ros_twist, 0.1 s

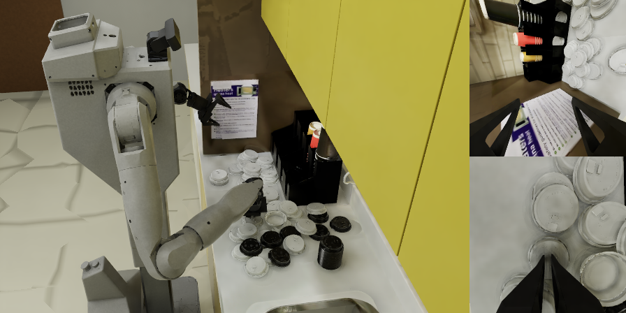R 404 -101 32, 4 38 -92, 100 -9 1, 11. L 335 232 300, 84 0 -55, -55 0 -84, 89. Camera 126 -1529 1305, 12 82 -56, 99 -15 0

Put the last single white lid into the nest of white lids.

right_twist: {linear: {x: -0.100, y: 0.048, z: 0.006}, angular: {x: -0.02, y: -0.02, z: 0.01}}
right_gripper: {position: 0.010}
left_twist: {linear: {x: 0.000, y: 0.000, z: 0.000}, angular: {x: 0.00, y: 0.00, z: 0.00}}
left_gripper: {position: 0.089}
